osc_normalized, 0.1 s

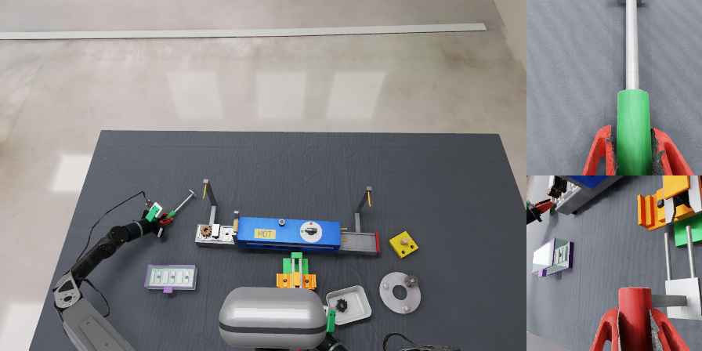R 178 -83 146, 64 55 -54, -2 -69 -73, 18. L 561 390 19, 56 -51 -65, -67 -74 1, 18. Camera 62 -3 1261, 48 2 -88, -1 -100 -2

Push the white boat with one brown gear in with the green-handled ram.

[0.000, 0.000, 0.000, 0.000, 0.000, 0.000, 1.00, -0.001, 0.003, 0.019, 0.000, 0.000, 0.000, 1.00]
